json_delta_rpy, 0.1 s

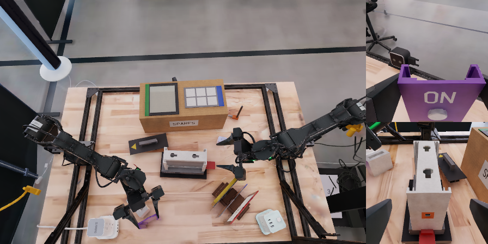R -52 -133 196, 8 90 -43, 100 -8 1, 79. L -268 140 140, -82 -39 -42, -43 90 1, 71. Camera -291 9 1034, 41 -1 -91, -3 -100 -1

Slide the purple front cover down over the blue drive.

{"right": {"grip": 1.00}, "left": {"position": {"x": 3.3, "y": -7.4, "z": 16.7}, "rotation": {"roll": 0.1, "pitch": 0.0, "yaw": 1.9}, "grip": 0.38}}
